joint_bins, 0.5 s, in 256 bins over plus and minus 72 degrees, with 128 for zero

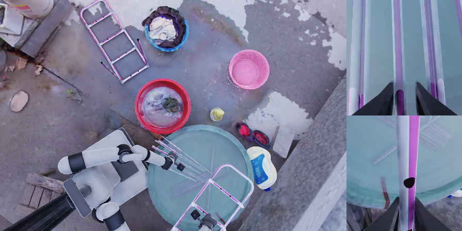R joints -52 84 -47 -70 -13 -42 -53, 411 -546 380, 29 1 -96, 91 31 28, 16. L joints -71 -26 -108 -42 88 46 -10, 396 -162 165, 4 -12 -99, -93 -35 1, 24. Camera 523 29 1664, 3 4 -100, 83 -55 1

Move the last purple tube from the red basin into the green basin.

121 128 119 106 131 148 126 0 93 165 137 73 149 127 142 116
